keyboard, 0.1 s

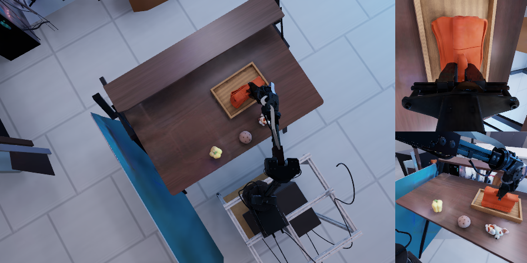R 217 1074 292, -25 91 34, -50 -42 76, 9. Camera 1171, 0 99 12, 100 0 0

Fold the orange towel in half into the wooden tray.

> a5 f4 w5 x9
